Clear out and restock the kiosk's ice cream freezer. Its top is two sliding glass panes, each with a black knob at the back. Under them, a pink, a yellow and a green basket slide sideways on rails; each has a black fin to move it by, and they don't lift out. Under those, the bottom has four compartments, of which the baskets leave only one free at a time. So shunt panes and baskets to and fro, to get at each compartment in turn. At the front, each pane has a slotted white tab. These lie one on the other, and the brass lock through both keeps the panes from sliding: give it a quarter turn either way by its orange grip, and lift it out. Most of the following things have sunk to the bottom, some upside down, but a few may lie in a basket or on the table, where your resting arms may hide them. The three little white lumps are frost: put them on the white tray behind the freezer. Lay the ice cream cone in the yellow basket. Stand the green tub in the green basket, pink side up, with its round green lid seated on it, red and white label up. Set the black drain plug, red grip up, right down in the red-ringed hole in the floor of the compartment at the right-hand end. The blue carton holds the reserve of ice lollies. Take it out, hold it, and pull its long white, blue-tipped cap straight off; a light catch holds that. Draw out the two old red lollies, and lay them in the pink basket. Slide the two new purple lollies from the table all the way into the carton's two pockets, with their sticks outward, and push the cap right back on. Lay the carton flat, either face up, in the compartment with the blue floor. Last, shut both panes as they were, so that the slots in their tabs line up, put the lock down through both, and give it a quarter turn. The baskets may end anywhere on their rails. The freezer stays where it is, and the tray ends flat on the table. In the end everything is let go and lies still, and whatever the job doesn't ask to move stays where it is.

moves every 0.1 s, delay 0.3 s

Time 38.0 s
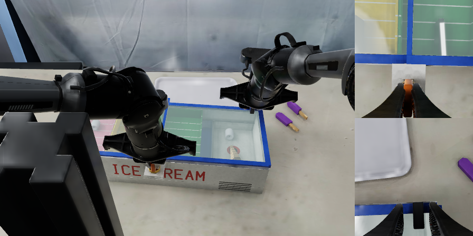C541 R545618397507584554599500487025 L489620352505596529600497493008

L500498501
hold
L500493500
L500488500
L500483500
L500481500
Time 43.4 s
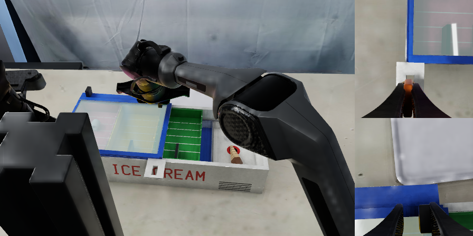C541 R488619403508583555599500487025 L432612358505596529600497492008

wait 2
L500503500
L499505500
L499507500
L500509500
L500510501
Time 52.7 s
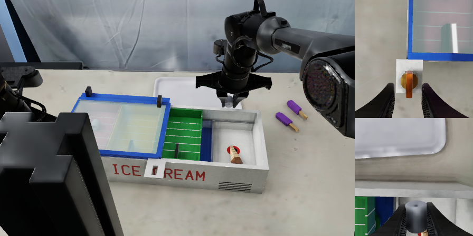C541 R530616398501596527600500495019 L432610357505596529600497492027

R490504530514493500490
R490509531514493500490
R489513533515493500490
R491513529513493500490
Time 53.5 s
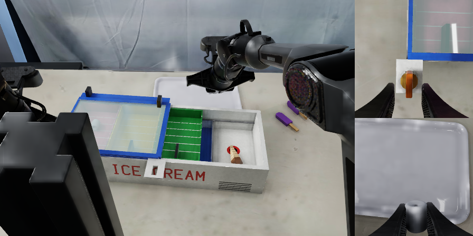C541 R524622418494583555600501510019 L432610357505596529600497492027

R498515510
R499511509
R499510510
R499508509
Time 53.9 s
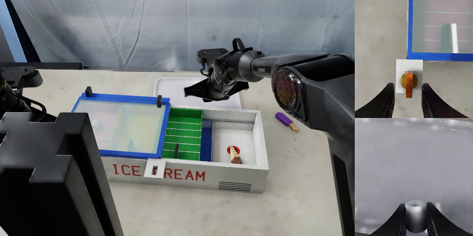C541 R523632422492582557599500514019 L432610357505596529600497492027

R499505509
R499503508
R499503508
R499502508
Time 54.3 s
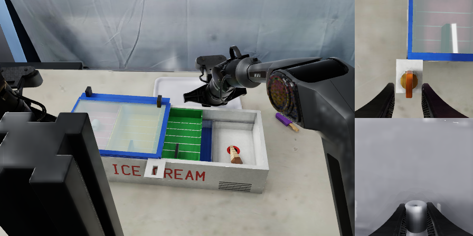C541 R523638423492582557599499514019 L432610357505596529600497492027

R500503507
R500500507
R500498506
R500496505
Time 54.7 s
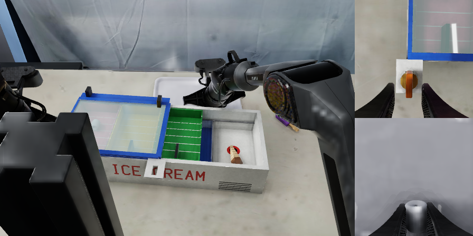C541 R523640425492581557599499514019 L432610357505596529600497492027

R500494505
R500494505
R500494505
R501495504
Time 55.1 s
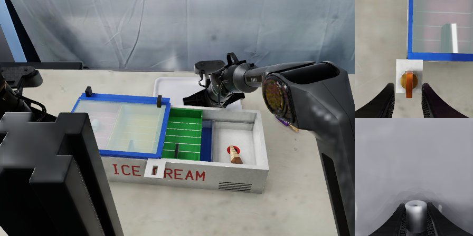C541 R523642425492581558599499514019 L432610357505596529600497492027

R501497502
R502499501
R502499501
hold
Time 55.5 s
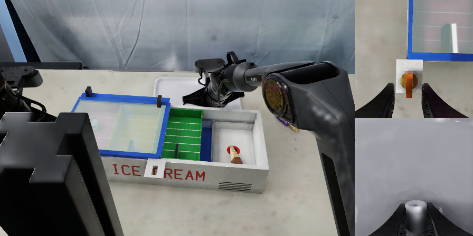C541 R522641426492581559599500514019 L432610357505596529600497492027

hold
hold
hold
hold
hold
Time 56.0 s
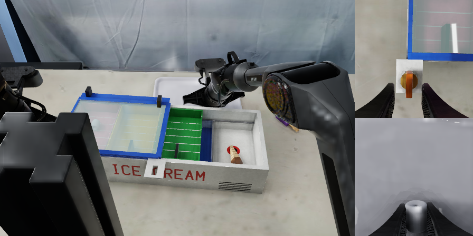C541 R522640426492580559599500514019 L432610357505596529600497492027

R500500500500500500516 L503495514503500500500
R500500500500500500516 L506490529506499499500
R500500500500500500513 L507489534507499499500
R501486495 L506492538508499499500
R502472490 L506494539508499499500
R503464486 L506494539507500500500
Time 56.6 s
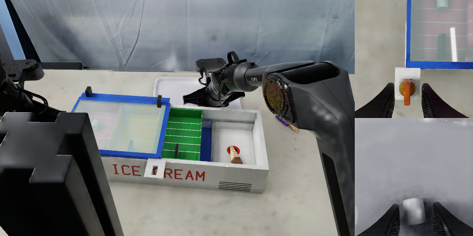C541 R522640426492580559599500514033 L433607361506594533600496492027

R504462480498501500507 L506495541507500500500
R504466474495502499507 L505496543508499501500
R505471472494502499500 L504497541508499501500
R504476466492501499500 L504500542507499501500
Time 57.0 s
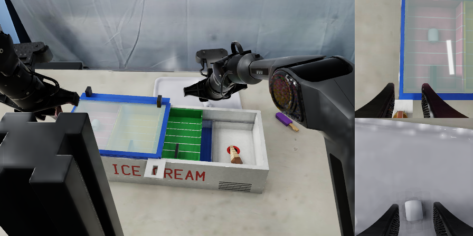C541 R523631425492579561599500514035 L436605372508591540600495492027

R502479461490501499500 L505503543507500500500
R501482460489501498500 L504505542506500500500
R502489456487501497500 L504509541506500501500
R502495451485501497500 L503513541505500501500
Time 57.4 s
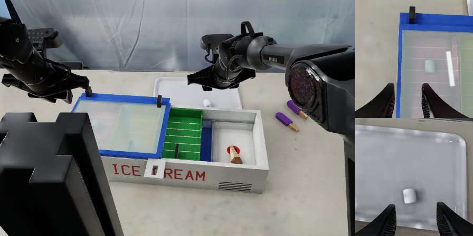C541 R525619418494581558599500511040 L439603385508588546600495492027

R503499451485501497500 L503514540505500501500
R504505450484500497500 L503518539505500501500
R505509449484500496500 L503520539504500501500
R505511450484500496500 L502521537504500501500
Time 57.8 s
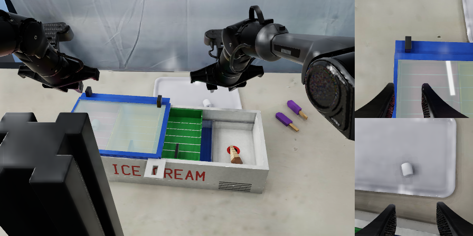C541 R527613406497587549600499508040 L441606397509586551600495492027

R507513450483500496500 L500515525503499501500
R507513451483500496500 L498508514
R506513453484500496500 L497503507
R503511465488499497500 L498501506
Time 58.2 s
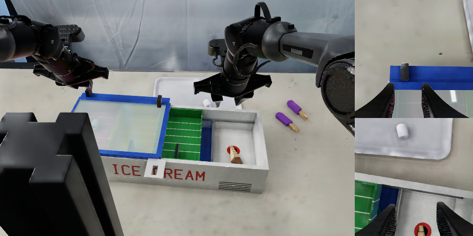C541 R530613392501594535600496507040 L443612408509584553599495491027

R502509469490499498500 L498502505
R502508472491499498500 L498502505
R502508472491499498500 L498503504
R502507475491499498500 L498502503
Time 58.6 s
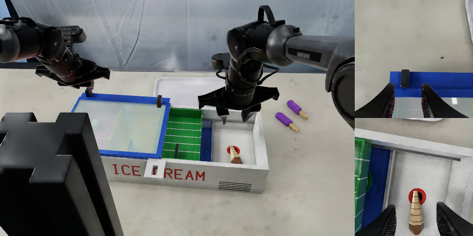C541 R532615381505597522600494507040 L443613409508584554600495492027

R501507477492499498500
R500506479493499499500
R500506481494499499500
R500505482494499499500
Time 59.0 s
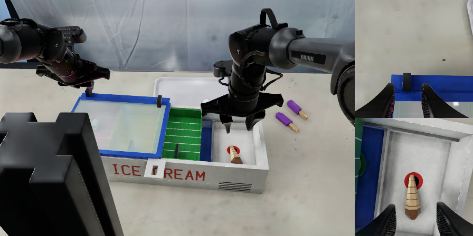C541 R533616376506598516599492507040 L443614411508583555600496492027

R500505482493499499500
R500505482494499499500
R499505484495499499500
R498504487496499499500
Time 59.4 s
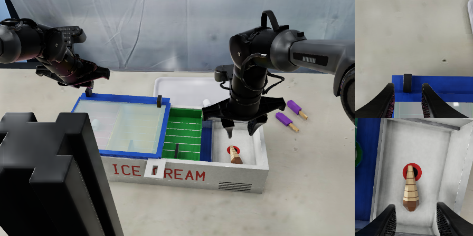C541 R534617373507599513599492507040 L443614411508583555600496492027

R498503490496499500500
R498503491496499500500
R498503491496499500500
R498503491497499499500
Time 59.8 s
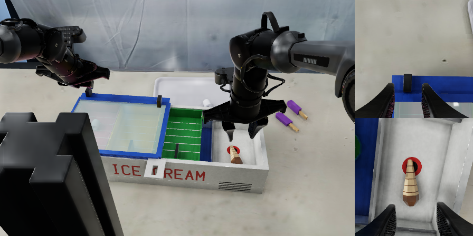C541 R534618371507599512599492508040 L443614411508583555600496492027

R498502493
R499502495
R499501497
hold
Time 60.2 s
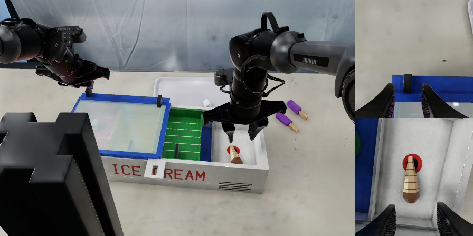C541 R534618370508599510599491508040 L443614411508583555600496492028

hold
hold
hold
R500515500500503501500 L500507503
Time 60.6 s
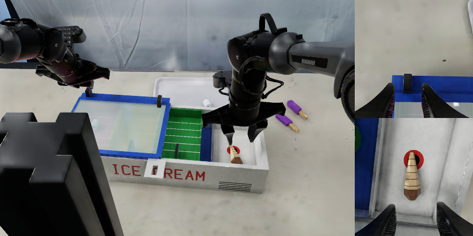C541 R534618369508599509599491509040 L443614411508583555600496492028

R500530501499505501500 L500515506
R500526502500505501500 L500513506
R499530505501503501500 L500516506501500500500
R499533506 L500518507
R499533506 L500514505
R499530505 L499511501
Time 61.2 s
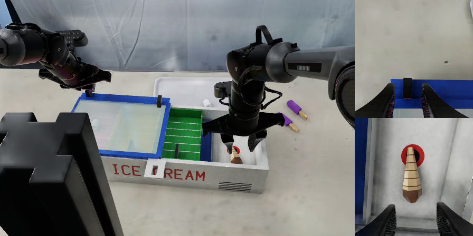C541 R534625367509599507599491506040 L443617412508583555600496492028

R499521505 L498506498
R500516505 L499504497
R500510504 L499504497
R500507504 L499504497
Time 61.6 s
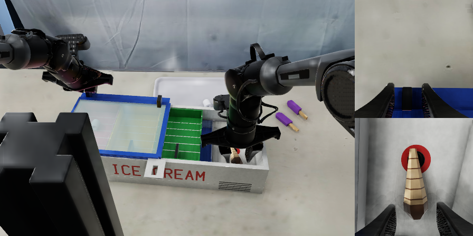C541 R534634368508599507600492505040 L443620415508582557600496491028

R500505503 L499504497
R500504503 L500503498
R501504503500500499461
R501504503500500499461
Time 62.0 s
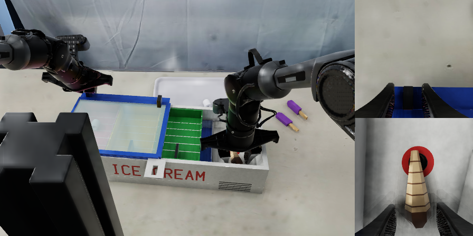C541 R534636368507599507600492504040 L443621414508582556600496492028

R501503503501499500476
R500503503501499500476
R500503503500499500476
R500488500
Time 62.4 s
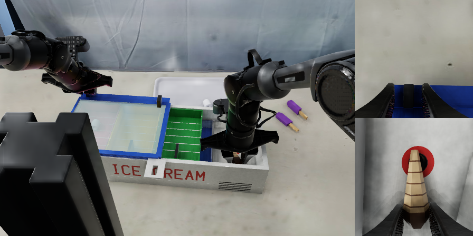C541 R534636368507599507600492504025 L443621414508582556600496492028

R500473499
R500463498
R500459497
R500462497
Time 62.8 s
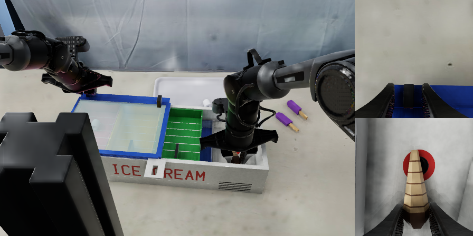C541 R534636369507599508600492504025 L443621414508582556600496492028

R500473497
R499477497
R499478497
R499478498
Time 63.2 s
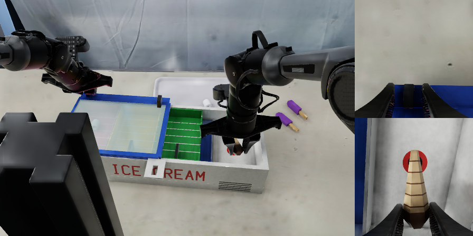C541 R534626369508599508600491505025 L443621414508582556600496492028

R498479498
R498481498
R498481497
R499482497
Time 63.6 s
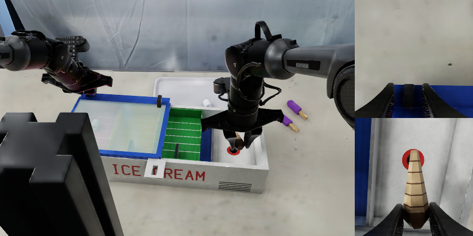C541 R534622369509599507599491505025 L443621414508582556600496492028

R499481497
R498484498
R498487498
R498490498
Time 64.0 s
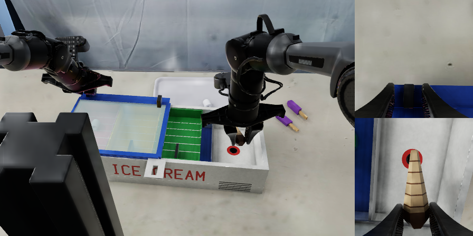C541 R534619369509599507599491505025 L443621414508582556600496492028

R499491498
R498491498
R499492498
R500495499
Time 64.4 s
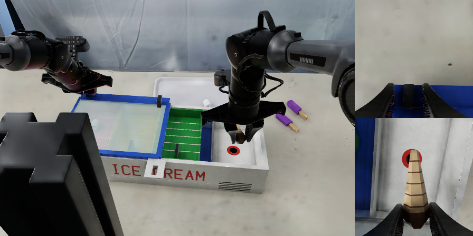C541 R534617369509599507599491505025 L443621414508582556600496492028

R500498500
hold
hold
hold
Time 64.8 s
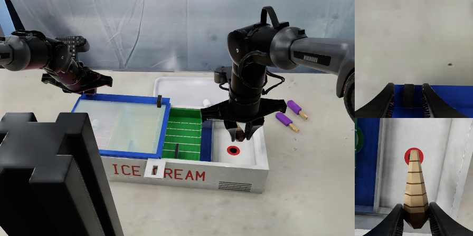C541 R533615368508599508600492505025 L443621414508582556600496492028

hold
L514500498
L529500497
L536500497
L541499497
L548499496
L549499496
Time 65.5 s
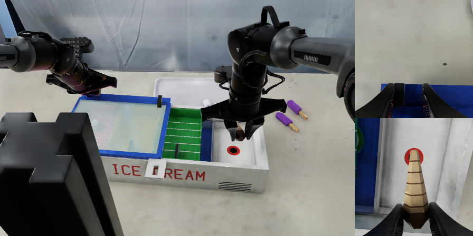C541 R533615368508599508600492505025 L446622414507582556600497493028

L552499495
L553499495
L549499495
L550499495
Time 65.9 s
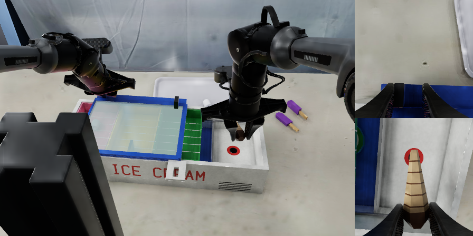C541 R533615368508599508600492505025 L458622412505583556600498493028

L552499495
L549500495
L551499494
L550499494500502498500
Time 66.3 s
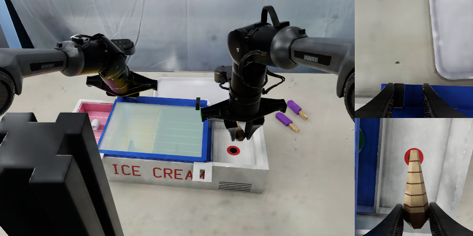C541 R533615368507599508600492505025 L471622411505583556600498494028

L548499494
L537499495
L532499495
L528499495
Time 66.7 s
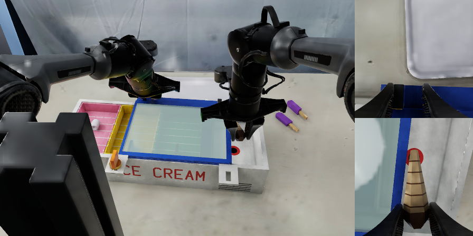C541 R533615368507599508600492505025 L484622410505583556600499494028

L527499495
L526499495
L524499496
L522499496
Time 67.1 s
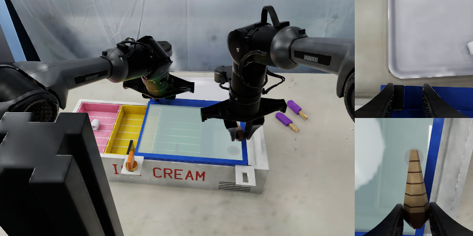C541 R533615368507599508600492505025 L491622409505583556600499494028

L521500496
L521499495
L521499495
L519499495
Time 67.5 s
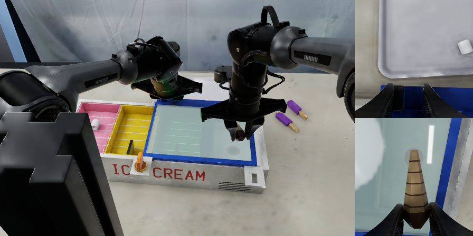C541 R533615368507599508600492505025 L495622409505583556600499494028

L516499496
L513499496
L512499496
L511499496
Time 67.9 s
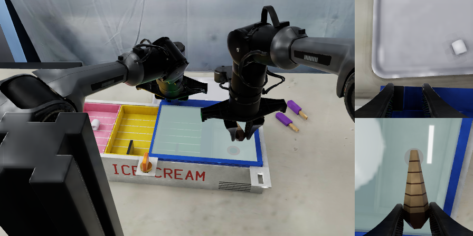C541 R533615368507599508600492505025 L498622409505583556600499494028

L511499496
L510499496
L508499497
L506499497
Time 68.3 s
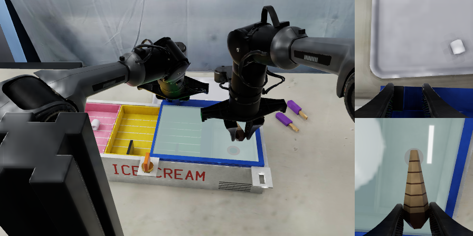C541 R533615368507599508600492505025 L499622409505583556600499493028

L505499497
L503499498
L503499498
L502499499
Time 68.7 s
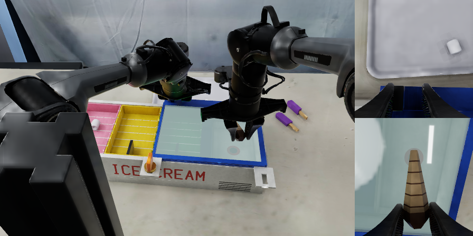C541 R533615368507599508600492505025 L500622409506583556600498493028

hold
hold
hold
hold
